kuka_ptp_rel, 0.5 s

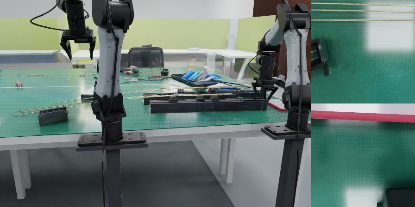R joints -13 113 78 -58 -3 78, 342 -378 42, -2 5 -100, -100 1 2, 75. L joints 30 78 87 -82 10 29, 246 419 254, 33 -1 -94, 0 -100 1, 72. Camera -760 284 344, 95 -14 -27, -14 -99 0

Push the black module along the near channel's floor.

R: PTP_REL {A1 9.50, A2 -1.10, A3 -0.33, A4 0.10, A5 0.26, A6 9.43}
R: GRIP(75.5)
L: GRIP(72.6)
